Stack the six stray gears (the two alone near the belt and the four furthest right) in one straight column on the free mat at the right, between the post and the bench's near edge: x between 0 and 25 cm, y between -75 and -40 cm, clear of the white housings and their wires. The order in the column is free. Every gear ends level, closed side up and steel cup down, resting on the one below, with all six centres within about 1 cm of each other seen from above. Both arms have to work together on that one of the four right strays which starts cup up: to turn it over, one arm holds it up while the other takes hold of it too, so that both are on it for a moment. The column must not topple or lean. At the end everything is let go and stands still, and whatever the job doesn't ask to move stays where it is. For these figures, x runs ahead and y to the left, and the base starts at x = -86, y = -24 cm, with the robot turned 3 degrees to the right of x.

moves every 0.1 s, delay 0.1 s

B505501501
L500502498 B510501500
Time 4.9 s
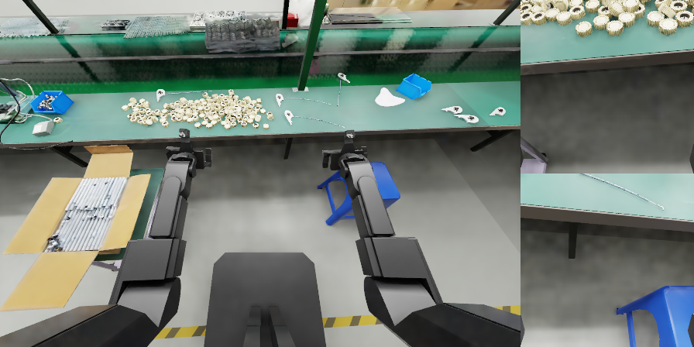C560 R577633350511555583598482499099e582609233 L437631348489553584599513505100e434609232

L500502498 B515502500
L500502498 B519503500
L500502499 B520503500
L500502498 B520503500
L501502499 B520503500
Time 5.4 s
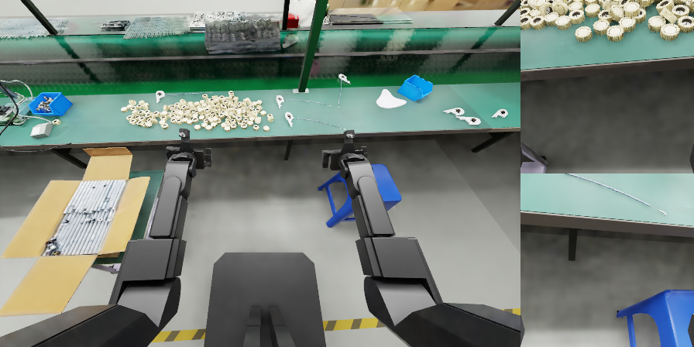C561 R578634350511555583598482498099e582609233 L437631350489553584599513505100e433610233

B520503500
B520504500
B520504500
B520504500
B520503500
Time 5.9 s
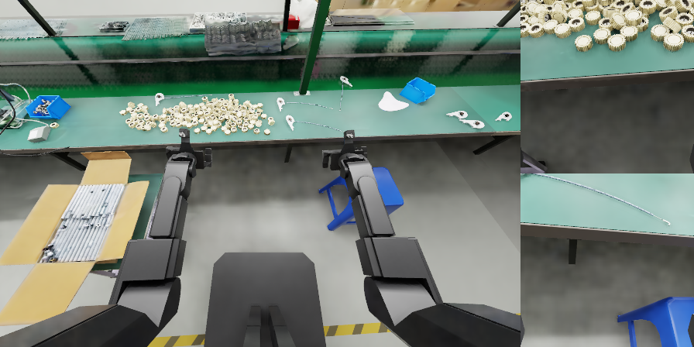C560 R578634349512555583598482498099e581609232 L437632350490553584599513504100e433610232

B520503500
B520503500
B520503500
B520503500
B520503500
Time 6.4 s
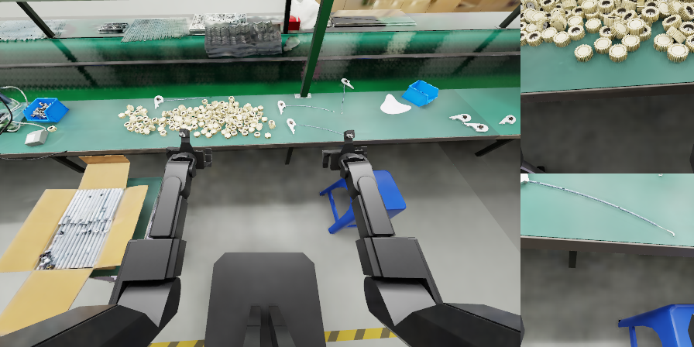C560 R579631353511555583598482499099e583606235 L438628352489553584599513505100e435607235

B520504500
B520504500
B520504500
B520503500
B520503500
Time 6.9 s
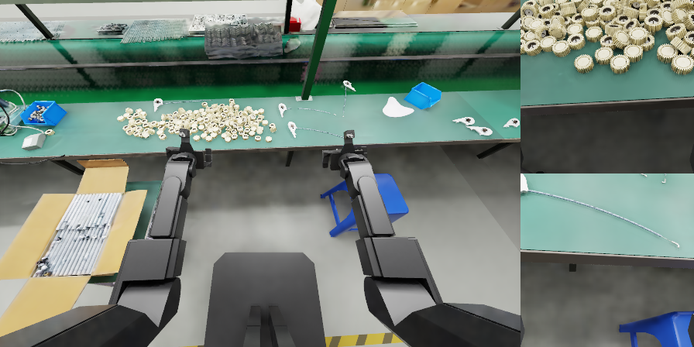C560 R577629355511555583598482498099e582604237 L437627355489553584599513505100e433605237

B520503500
B520503500
B520503500
B520503500
B520504500
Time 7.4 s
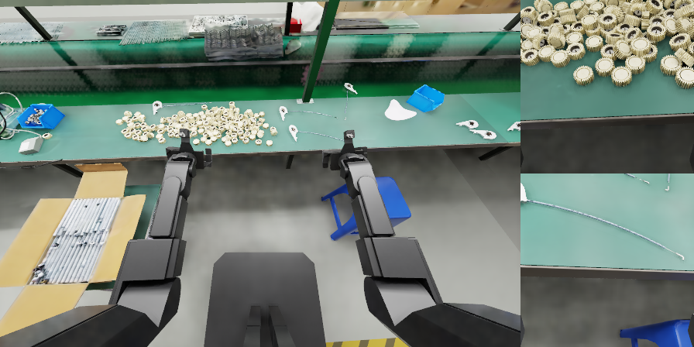C561 R577633350510555583598482500099e583608233 L437630348488553584599513506100e435609231

B520504500
B520504500
B520503500
B520503500
B520503500
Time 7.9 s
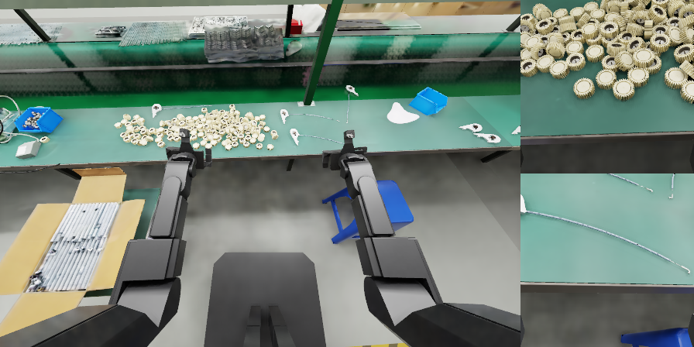C560 R577629352511555583598482499099e581604235 L436626352489553584599513505100e433604234

B520503500
B520504500
B520504500
B520504500
B520503500
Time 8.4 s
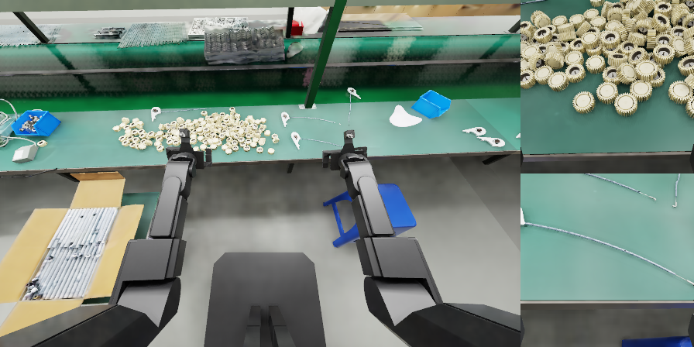C559 R578631354510555583598482500099e583606236 L437628352488553584599513506100e435607234

B520503500
B520503500
B520503500
B520503500
B520503500
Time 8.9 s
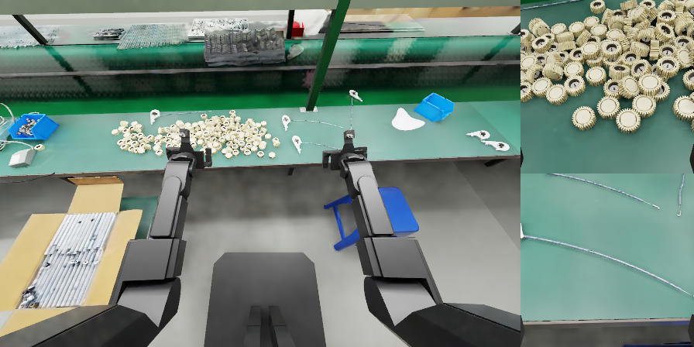C560 R575632352511555583598482499099e580607235 L435630352489553584599513505100e432608234

B520503500
B520504500
B520504500
B520504500
B520503500
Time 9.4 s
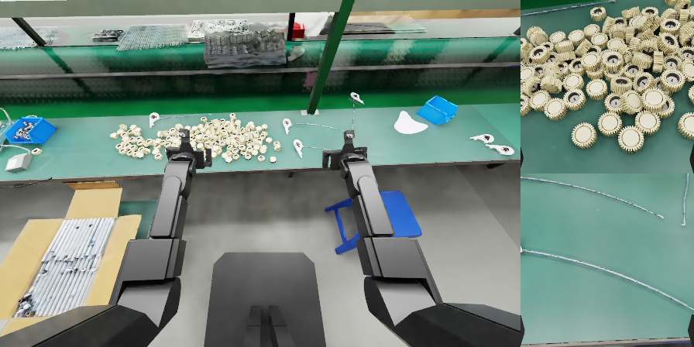C560 R576628354511555583598482499099e580604236 L435626353489553584599513505100e432604235

B520503500
B520503500
B520503500
B520504500
B520504500
